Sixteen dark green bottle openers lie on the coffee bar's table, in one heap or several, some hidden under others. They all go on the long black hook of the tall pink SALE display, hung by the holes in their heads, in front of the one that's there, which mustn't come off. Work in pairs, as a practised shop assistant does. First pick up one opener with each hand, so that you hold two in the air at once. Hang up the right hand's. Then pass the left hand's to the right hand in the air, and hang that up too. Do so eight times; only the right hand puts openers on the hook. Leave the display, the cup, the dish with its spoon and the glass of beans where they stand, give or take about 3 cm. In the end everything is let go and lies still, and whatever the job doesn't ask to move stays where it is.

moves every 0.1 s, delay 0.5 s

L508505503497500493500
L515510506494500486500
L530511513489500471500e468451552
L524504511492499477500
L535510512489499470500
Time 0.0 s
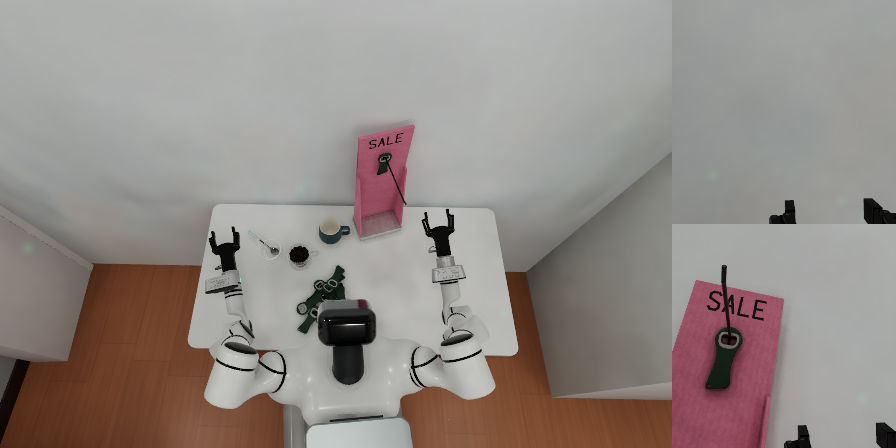C562 R581775409485465592598484509062e583761306 L404794401477483596597496523062e434759304

L548521506484495457500
L561524504482492451500
L561520495481488452500
L561520488479486453500
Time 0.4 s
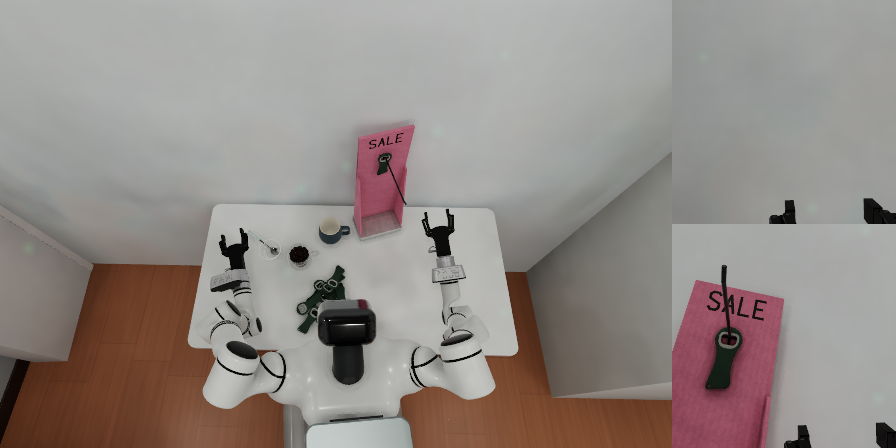C562 R581775409485465592598484509062e583761306 L412801402474501597594476525062e426748317

L560515480478483456500
L558512475477481458500
L558507467475479461500
L555503462473477463500
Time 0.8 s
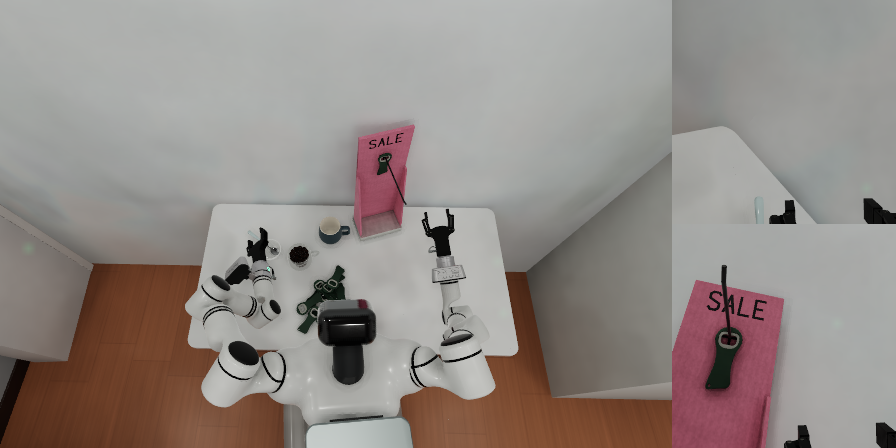C562 R581775409485465592598484509062e583761306 L432810402477540589562436545062e422734327

L554498457471477467500
L549496454469477471500
L539505459473484479500
L530516463478491485500
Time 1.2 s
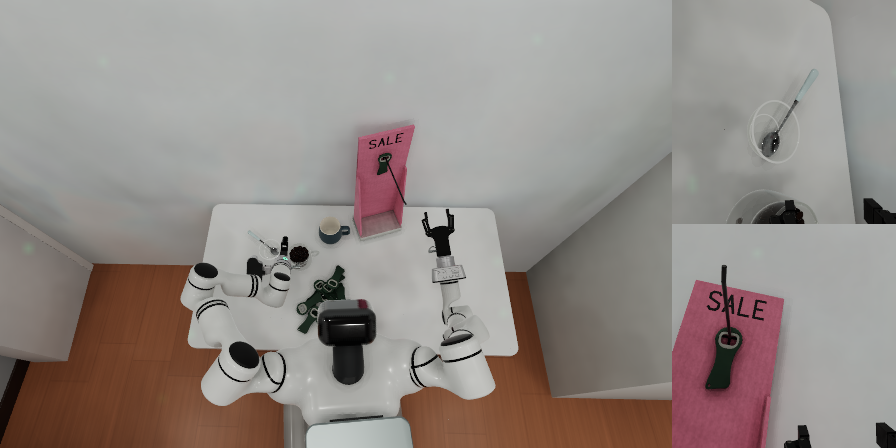C562 R581775409485465592598484509062e583761306 L457817392495577563502437578062e419723331

L517520475486496492500
L509518487494499496500
L504510496
L502505497
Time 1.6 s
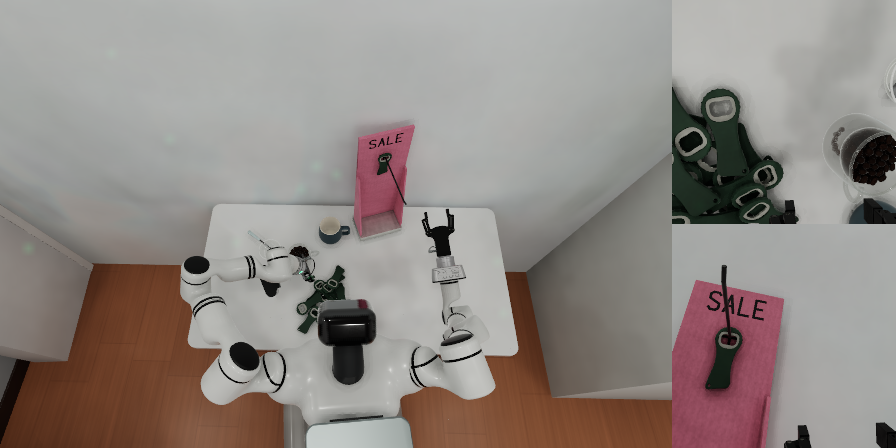C562 R581775409485465592598484509062e583761306 L478818373518595526457484589062e418717333

hold
hold
hold
L494507496502500496494
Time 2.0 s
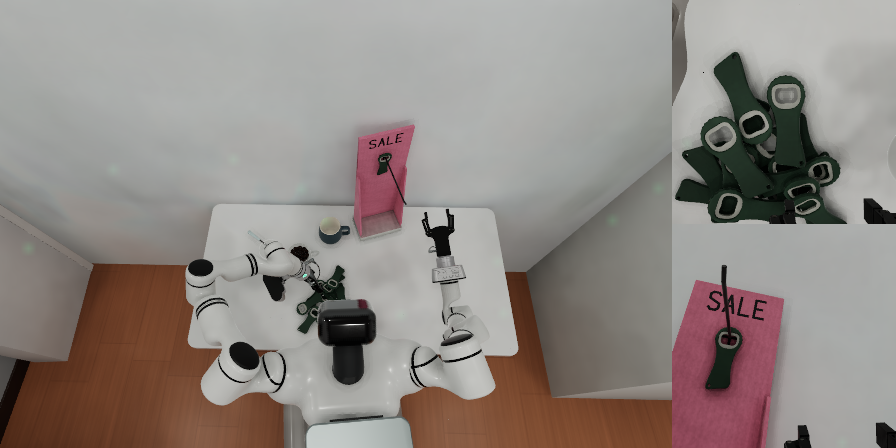C562 R581775409485465592598484509062e583761306 L483824365526596511452503588062e419721332

L487513493503500492494
L472526485505498487500
L465534482508497482500
L470534483504495487500
L481526491501493493500
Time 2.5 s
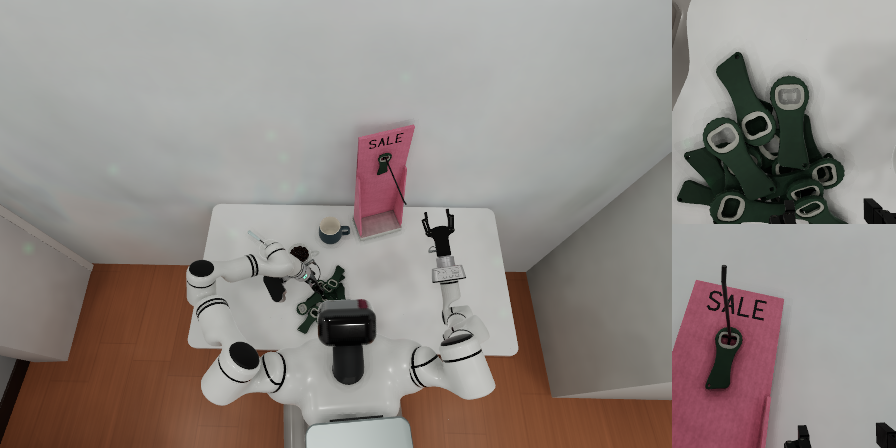C562 R581775409485465592598484509062e583761306 L484825364528595512452503588061e418723330

L499514497500497496500
L502510497
L503503500
L502501499
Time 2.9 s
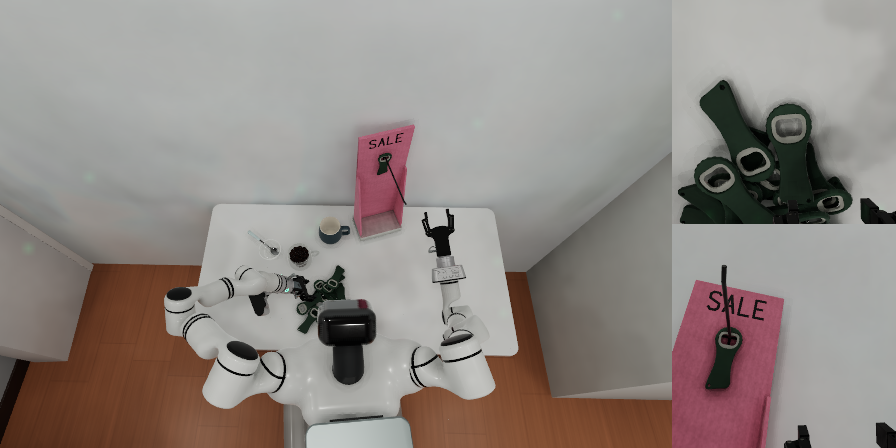C562 R581775409485465592598484509062e583761306 L475835360546587519456504590057e406730316

hold
hold
hold
L501501500
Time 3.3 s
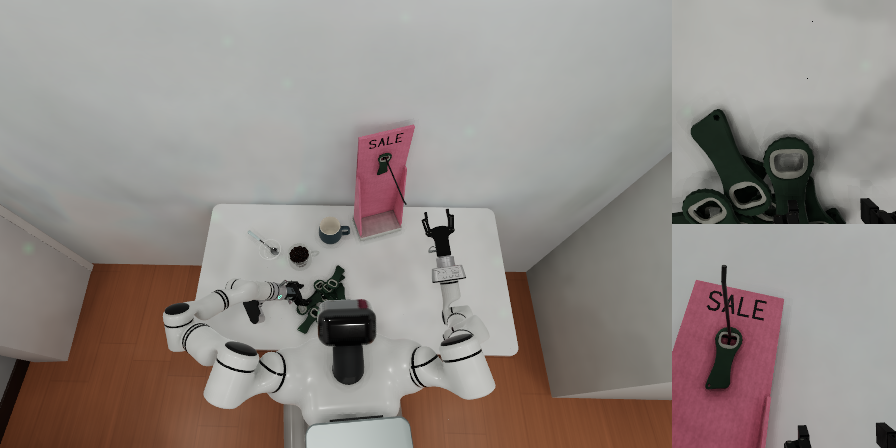C562 R581775409485465592598484509062e583761306 L472840359549585521452506588057e405736309

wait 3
L503505501
L504506502
L504504501
L503502502
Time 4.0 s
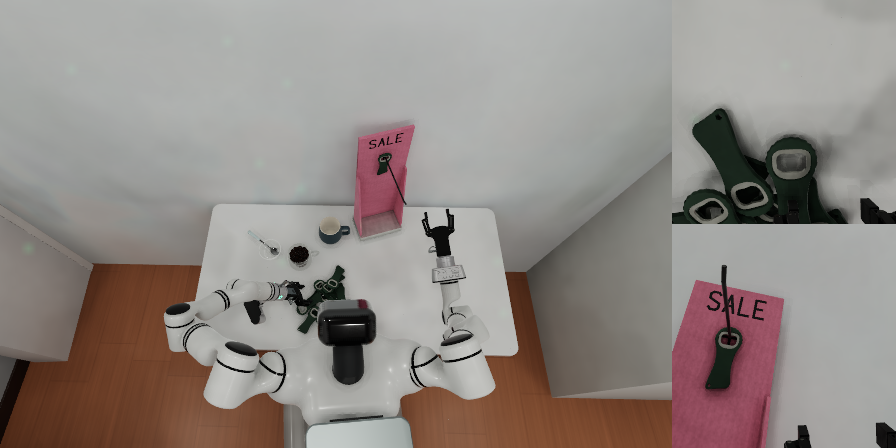C562 R581775409485465592598484509062e583761306 L473841359549585521452506588057e406737309

L502502501
L502502500
hold
hold
hold
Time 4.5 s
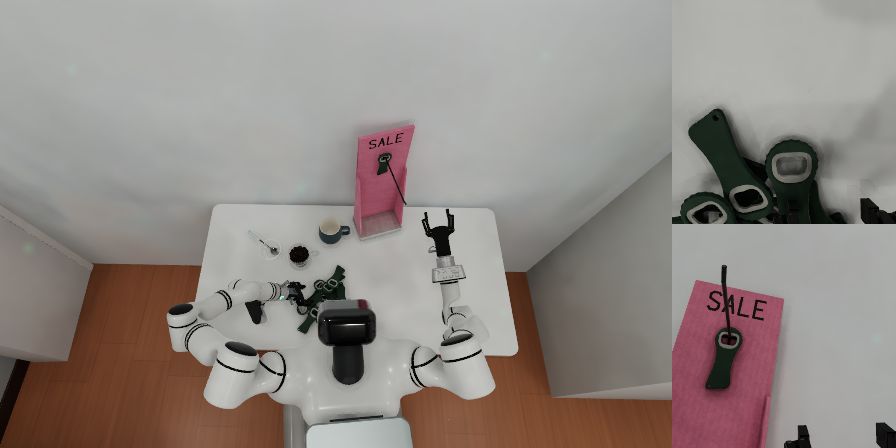C562 R581775409485465592598484509062e583761306 L474843359549585521452506588057e407738310

L501501500
L500500500
hold
hold
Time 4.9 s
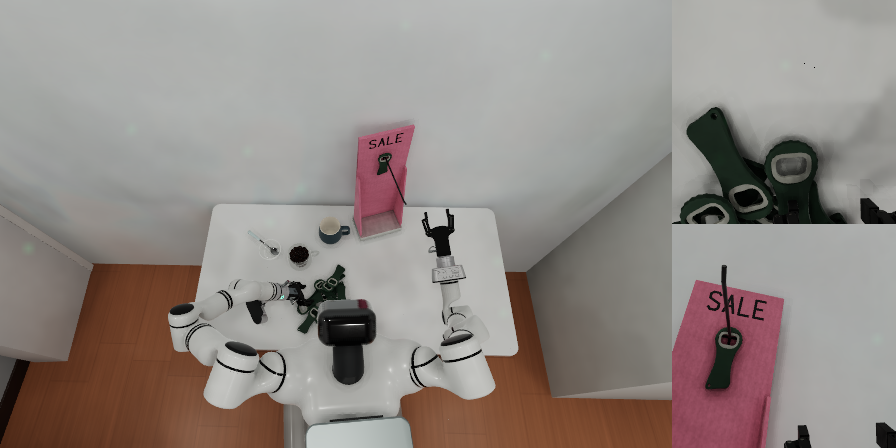C562 R581775409485465592598484509062e583761306 L474843359549585521452506588057e407739310

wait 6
L500501500
hold
hold
hold
L502503501
L502503501
L500501500
L497499498
L498499498
L499501499
L500502500
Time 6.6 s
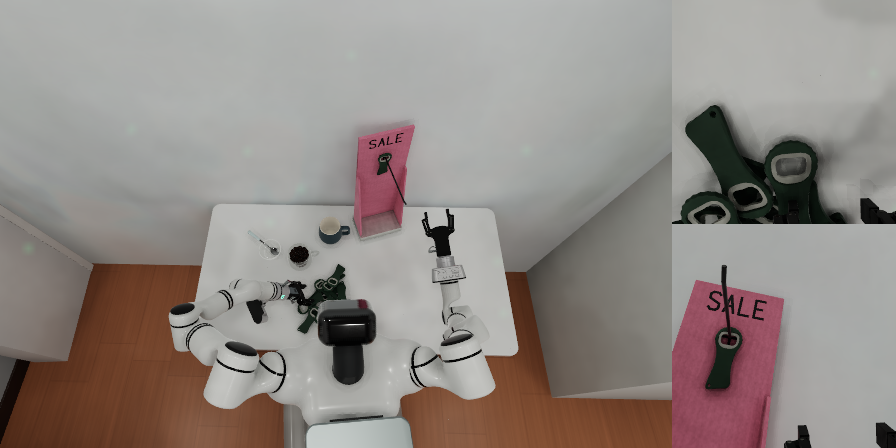C562 R581775409485465592598484509062e583761306 L475843360549585521452506588057e407739310

L501503500
L500500500
hold
hold
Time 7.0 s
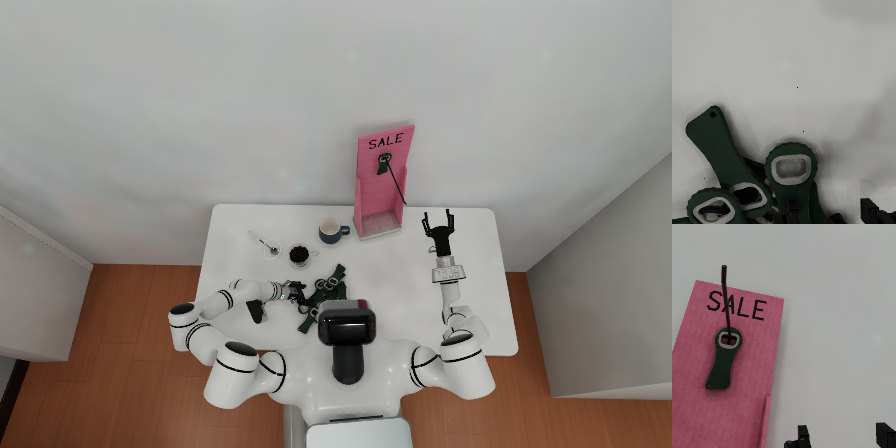C562 R581775409485465592598484509062e583761306 L474843359549585521452506588057e407739310

hold
hold
hold
hold
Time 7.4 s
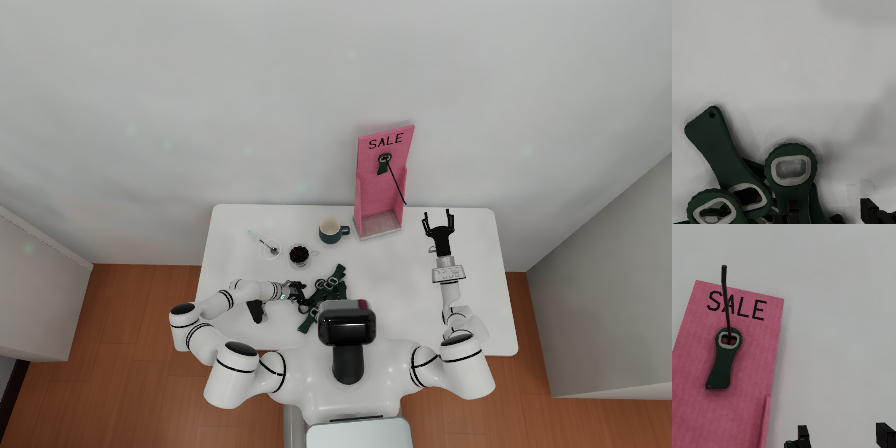C562 R581775409485465592598484509062e584761305 L474843360549585521452506588057e408739310

hold
R492504503497499494484 L501498500
R485507505495499488484 L501496500499500501500
R472517506490498473489 L511494496496501504489
R461526509487497460500 L522491493493502507489
R453529506487494453500 L525490496495504506493
R454532503487492450500 L520492500497504504500
R453531498489488450500 L513500499498502502500
R456529494490486451500 L509505501
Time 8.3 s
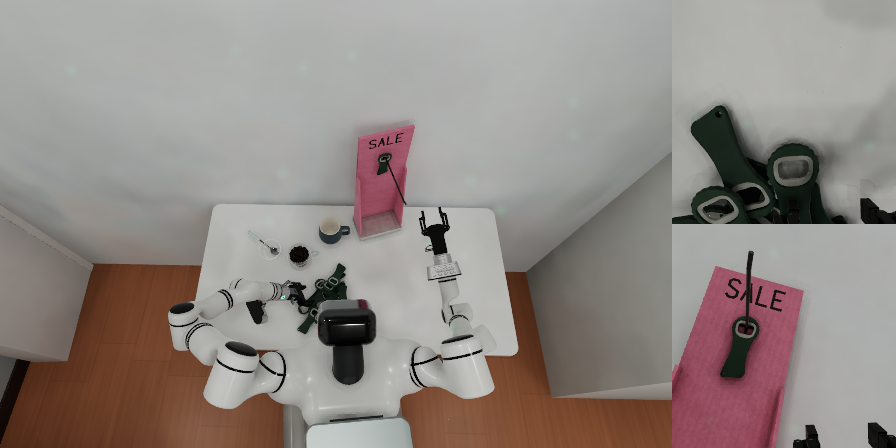C562 R574778412478476595593465513047e589761297 L475843357546587518450509586053e408737313

R457527491492483452500 L505507501
R457523488493480454500 L505504501
R460522484493478455500 L505501501
R461518482493476457500 L503500501
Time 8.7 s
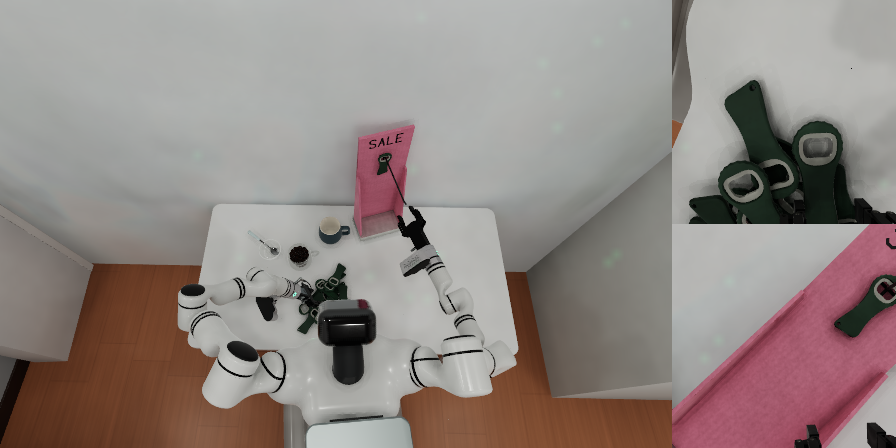C562 R555789414464511593556423531046e597758291 L481841356541591511452511587046e413734321

R461516478491473461500 L503500501
R460515475490472463500 L502500501
R460514470489471466500 L503499501
R456515463486470469500 L502499501
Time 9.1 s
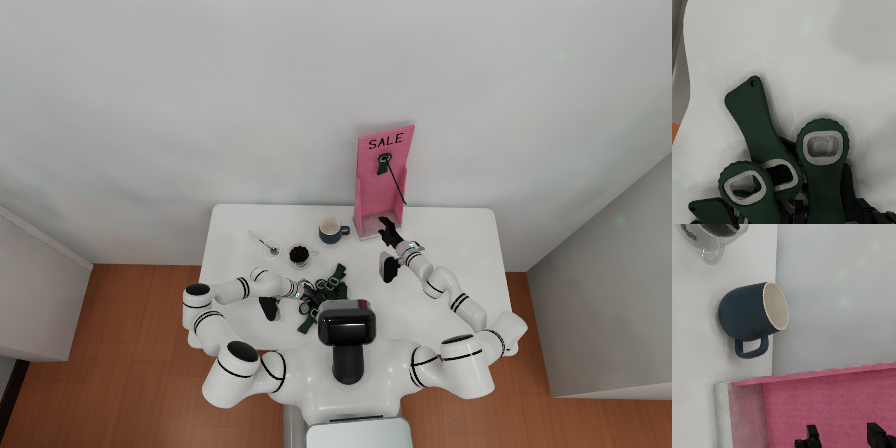C562 R536803409463551577487414550046e603747308 L483843356540591511452511587046e415735321

R455516455483469473500
R455517449481469476500
R463519450482475482500
R468521454483480487500
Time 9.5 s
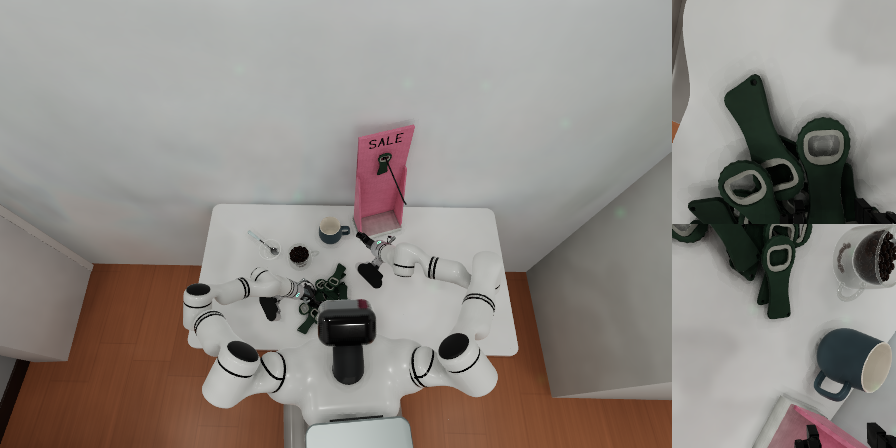C562 R522813398475581553427448544046e589727337 L483843356540591511452511587046e415735321

R482517471489488492500
R490511482495496497500
R497504493 L500500500500500500460
R499501498 L500501500500500500460
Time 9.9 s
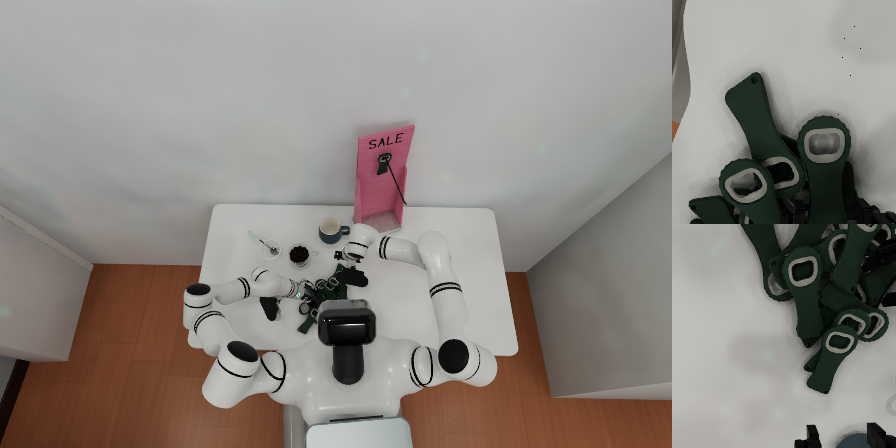C562 R506820382492597523401489512046e559718345 L483843356541591511452511587046e415735322

L500501500500500500467
L500500500500500500467
L500500500500500500467
hold
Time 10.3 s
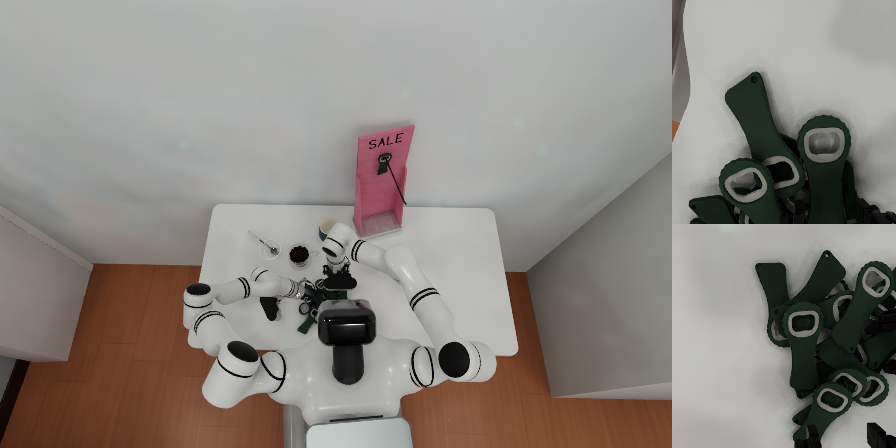C562 R499825372498600509400499498046e542722340 L483843356541591511452511587040e415735322

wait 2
R506504493498500500494 L499493500
R511508486497501500494 L499487500
R524517476494501499500 L496473501
R532522469493501498500 L495462500
R528522475494501498500 L492461501497494499490
R518519484496500500500 L490467500493488497490
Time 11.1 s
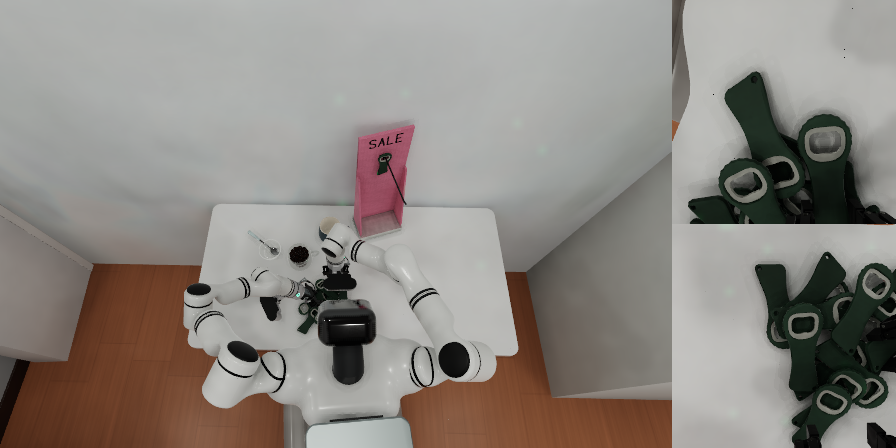C562 R499826372498600508400498497045e543723340 L484842356541591511452511587034e415734322

R509514493 L488475497486477493490
R505510496 L488480494480468491490
R502505500 L486484492475464490490
R502503500 L486483493474464490490
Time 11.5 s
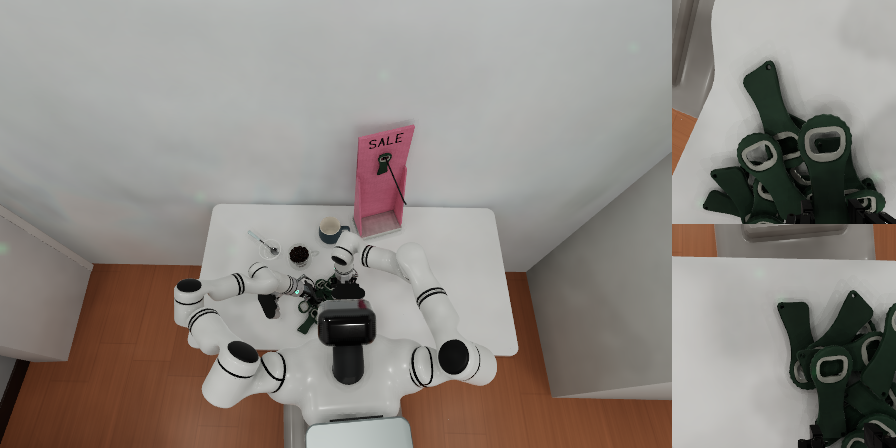C562 R507832361500600500400500498041e550726341 L484831355542590510451513586034e410728322

R502501501 L485483493472464491490
L485482492471465492490
R502501500 L485481493471466493490
R502501500 L485480493470467493490
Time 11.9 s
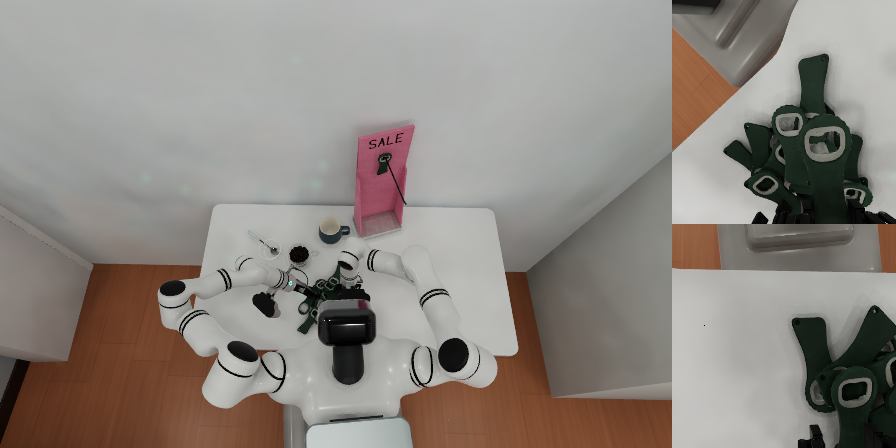C562 R510837358499600498400499499041e553729341 L481820354548587506427537558034e405723319

L485479494469468494490
L485478494468468495490
L485477494468470496490
L485476495468471496490
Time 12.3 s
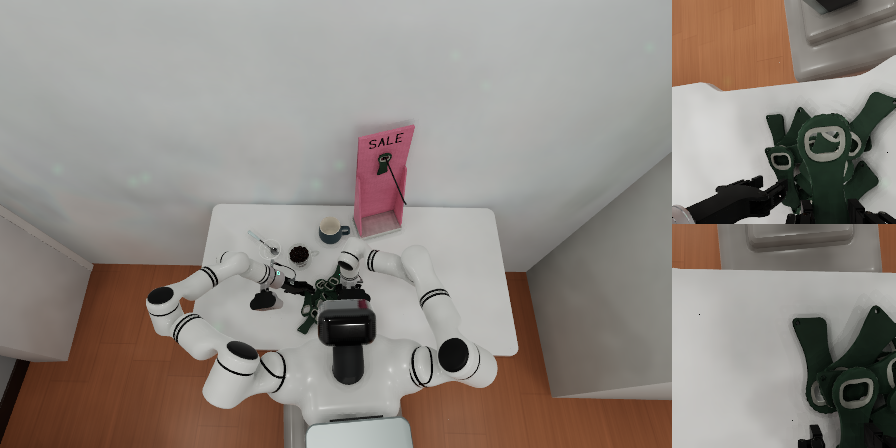C562 R510837358499600498400499499041e553729341 L477812352557582498418557496034e400721315

L485476495468472497490
L485477494468474498490
L489483497477483498490
L493488499486490499490
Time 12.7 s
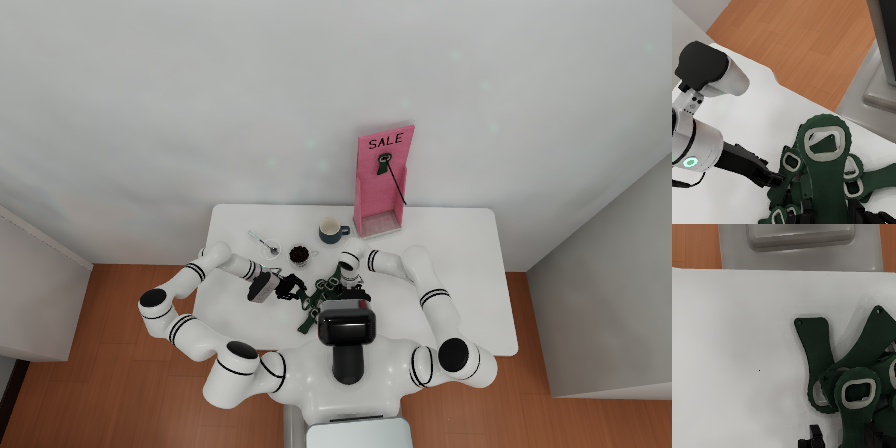C562 R510837358499600498400499499041e553729341 L471804349565575491439545435034e398718313

L497494498493495500490
L499498499
hold
hold
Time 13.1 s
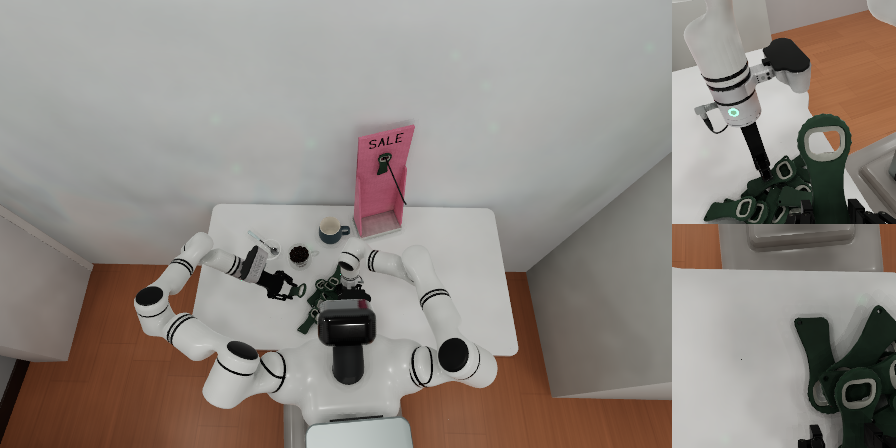C562 R510837358499600498400499499041e553729341 L466795347572568485472509405034e397714313

hold
hold
R500502500
hold
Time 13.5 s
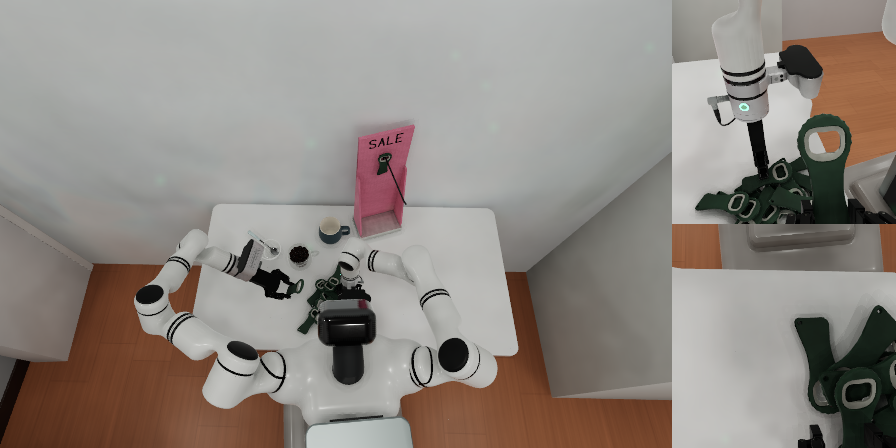C562 R510837358499600498400499499041e553729341 L465793347573566484478500402034e398714314

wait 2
R499507500
R499508500
R499506498
R500504499
R500505499
R500505499
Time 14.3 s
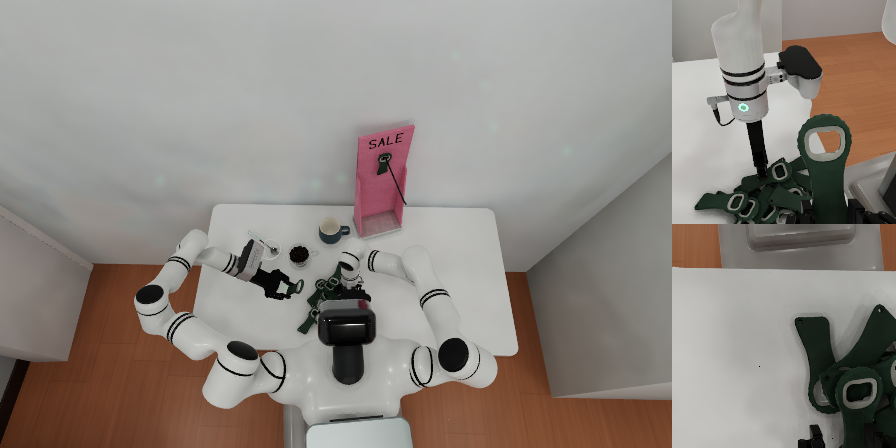C562 R511838358499600498400499499041e553729341 L465793347573566483478500402034e398714314

R499503498
R499502499
R499503498
R499502498
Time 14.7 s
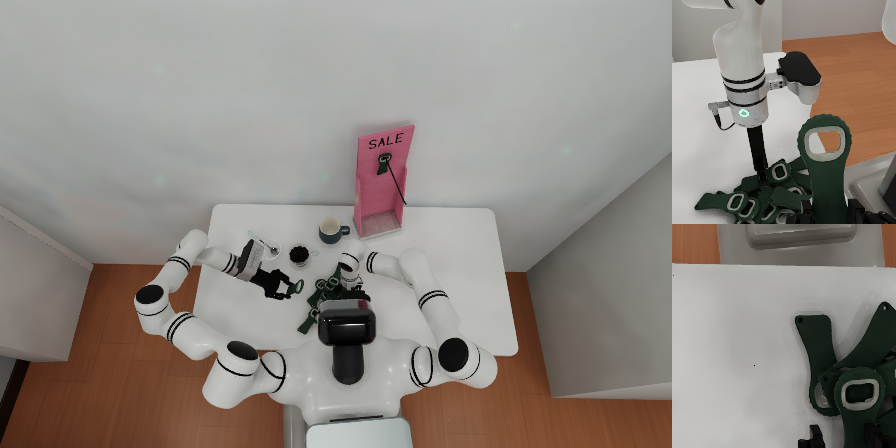C562 R510840358499600498400499499041e552731340 L465793347573566484478500402034e398713314

R500500500
hold
R500499500
R500498500
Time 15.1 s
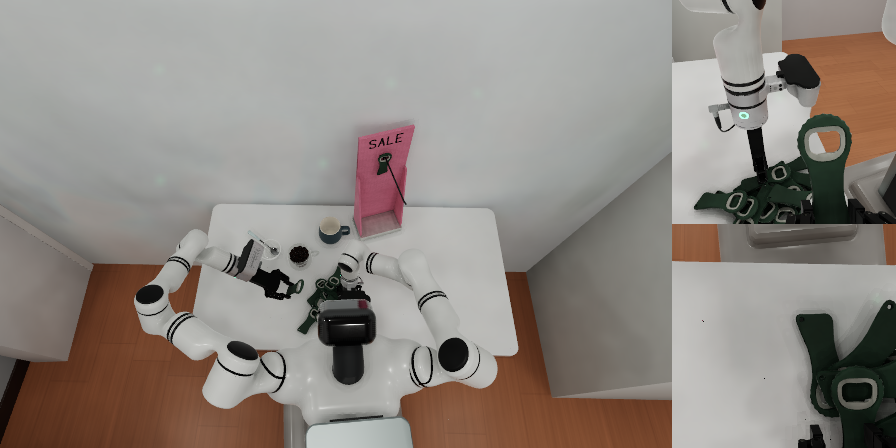C562 R511841358499600498400499499040e552732339 L465793347573566484478500402034e398713314

hold
hold
hold
hold
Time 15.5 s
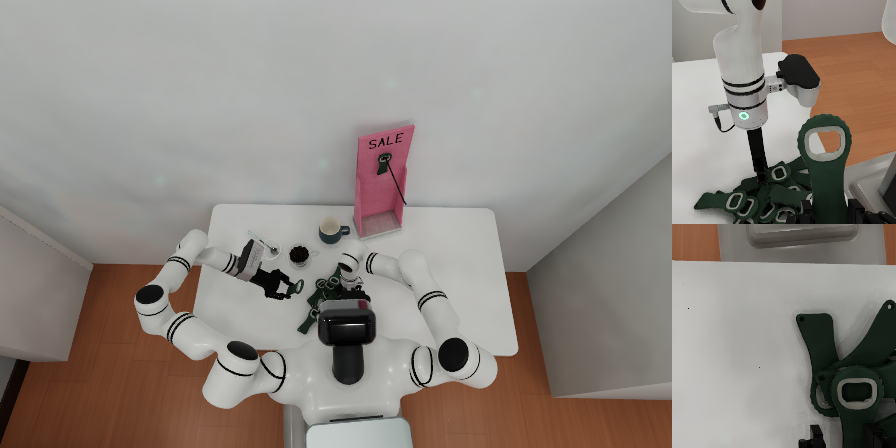C562 R511841358499600498400499498040e552732339 L465793347573566484478500402034e398713314

hold
hold
R500501500
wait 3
R499508499
R499509499
R499504498
R502502500e501500500
R502501500
R502499500
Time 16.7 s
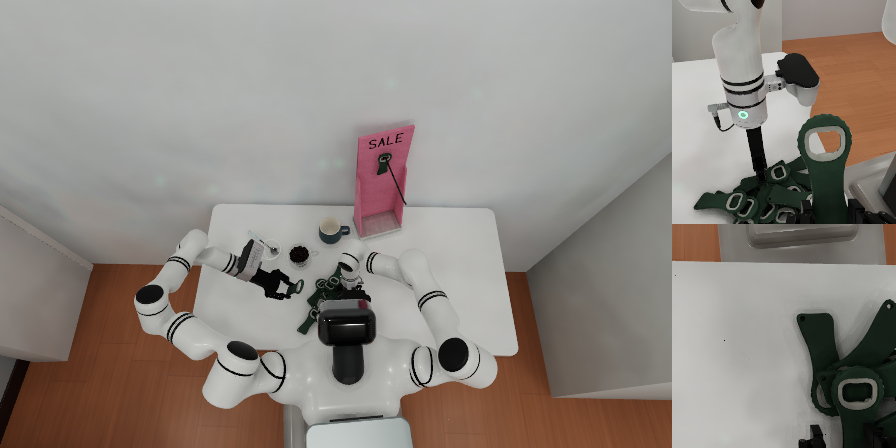C562 R511841358499600498400499499040e552732339 L465793347573566484478500402034e398713314

R502499500
R502501500
R500500500
hold
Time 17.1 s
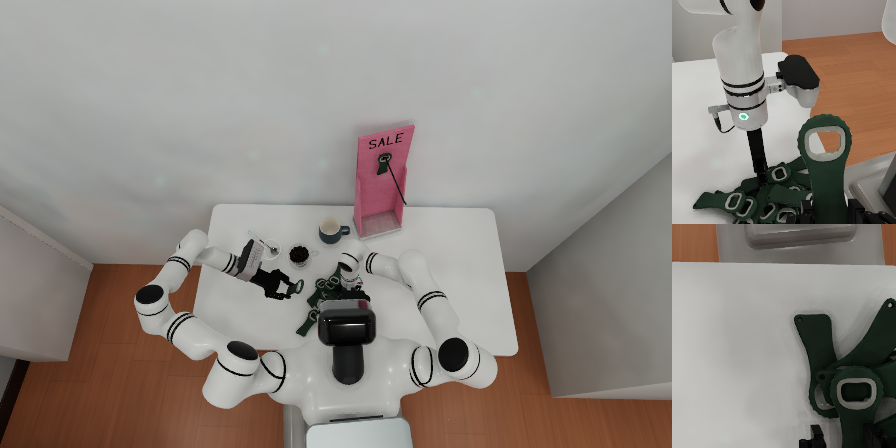C562 R510841358499600498400499499039e551732339 L465793347573566484478500402034e398713314

hold
hold
hold
hold
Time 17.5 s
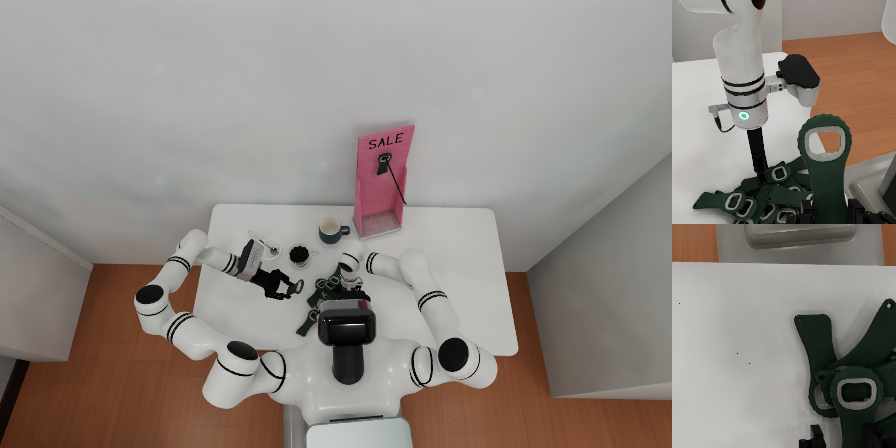C562 R510841358499600498400499499040e552732339 L465793347573566484478500402034e398713314

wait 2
R499498500500500501500
R498496501499500502500
R491496504498500508500
R485497506497501512500
R490502504498501508500
R497506502499502503500
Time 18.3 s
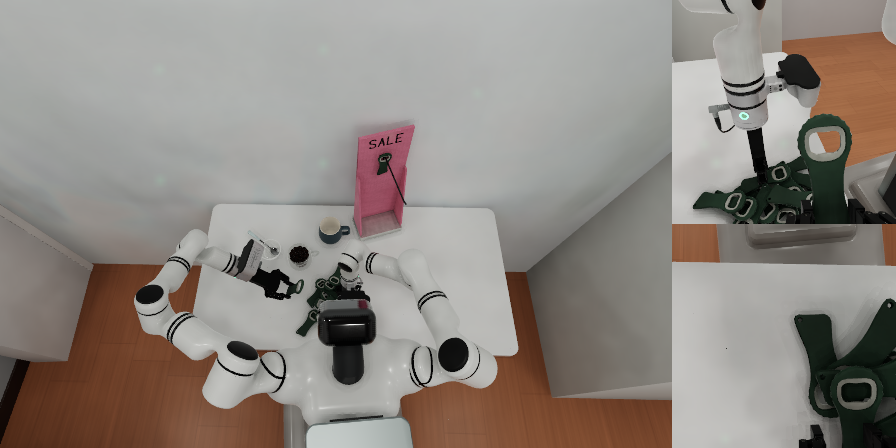C562 R510841358499600498400499498040e552732339 L465793347573566484478500402034e398713314

R498508499
R497508498
R498505499
R498502500
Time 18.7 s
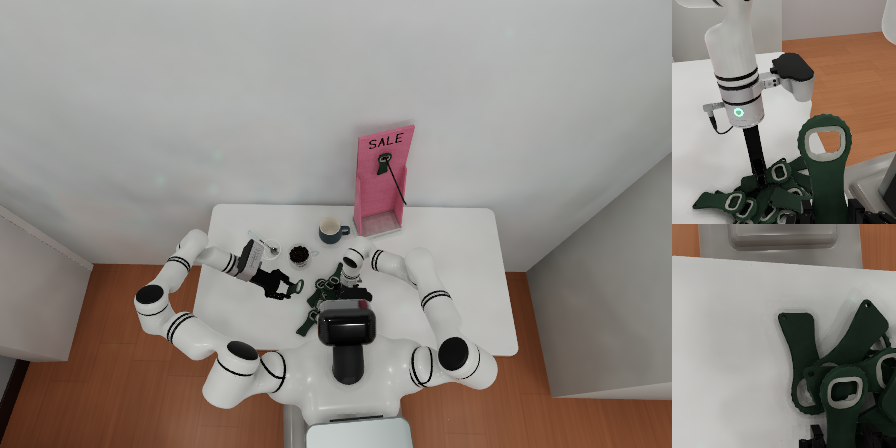C562 R506840359489599495401489497040e555732340 L465793347573566484478500402034e398713314

R499501500500500501460
R499501500500500500460
R501501500500500500470
R501501500500500500470
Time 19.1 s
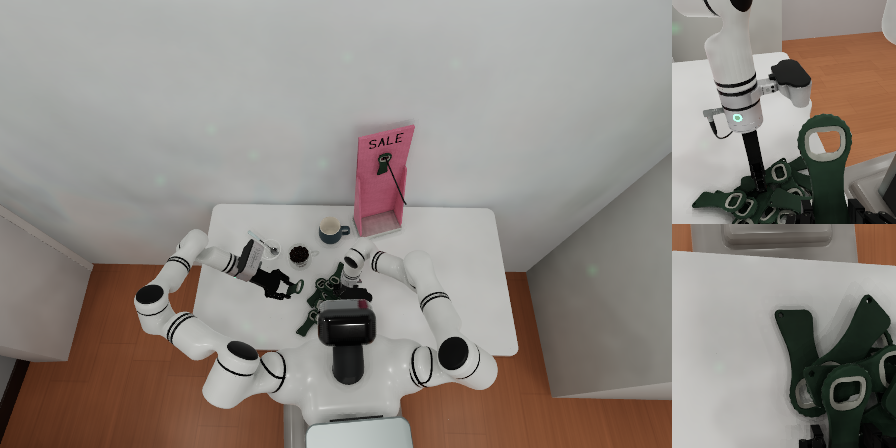C562 R506843359488599495401487499040e555734339 L465793347573566484478500402034e398713314

R501501500500500500470
hold
hold
R501493500
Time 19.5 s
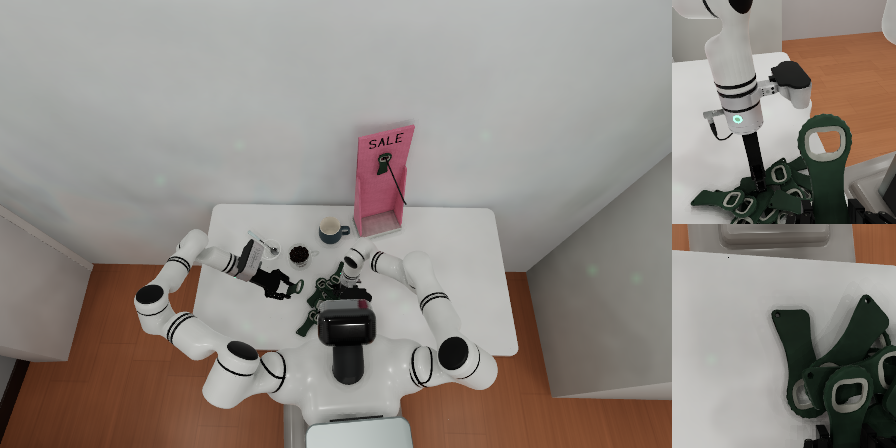C562 R505843359487599495401487499030e554734338 L465793347573566484478500402034e398713314

R501486500
R502470502
R503457504
R504455510504508503490
R505459514507517506490
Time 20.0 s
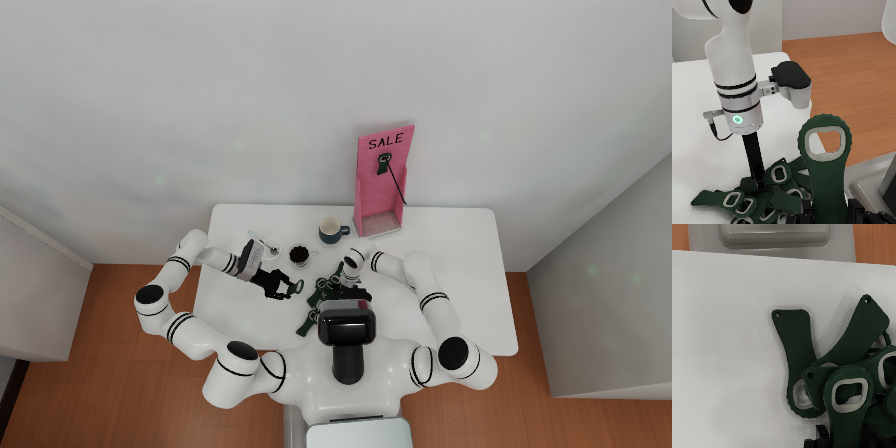C562 R505843359487599495401487499030e555734339 L465793347573566484478500402034e398713314

R512466521510530512490
R517470526511540517490
R522470527510542521490
R522468527510542523490
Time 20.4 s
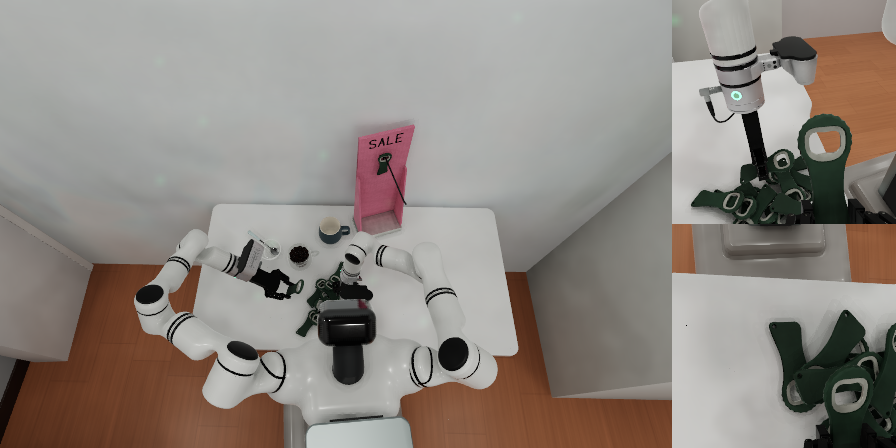C562 R505830358486599495401486502030e561727342 L465793347573566484478500402034e398713314

R524466526508542525490
R526467524507541526490
R530467522505540528490
R529467519504538530490e531543434
